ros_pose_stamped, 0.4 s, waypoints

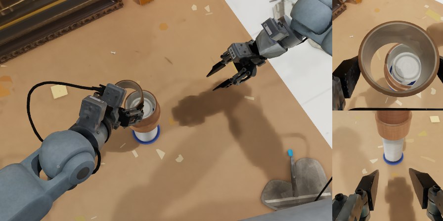R 453 -146 269, -10 74 -67, 99 14 0, 42. L 446 84 317, 57 -42 -70, -60 -80 0, 81. Camera 112 67 1190, 30 -7 -95, -24 -97 0
right_pose: {position: {x: 0.4534, y: -0.1459, z: 0.2686}, orientation: {x: -0.600, y: -0.688, z: -0.268, w: 0.308}}
right_gripper: {position: 0.0418}
left_pose: {position: {x: 0.4460, y: 0.0841, z: 0.3170}, orientation: {x: 0.875, y: -0.293, z: 0.366, w: 0.120}}
left_gripper: {position: 0.0807}

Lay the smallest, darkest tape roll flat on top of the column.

right_pose: {position: {x: 0.4532, y: -0.1460, z: 0.2686}, orientation: {x: -0.596, y: -0.690, z: -0.268, w: 0.311}}
right_gripper: {position: 0.0423}
left_pose: {position: {x: 0.4385, y: 0.0692, z: 0.3120}, orientation: {x: 0.874, y: -0.295, z: 0.367, w: 0.123}}
left_gripper: {position: 0.0400}
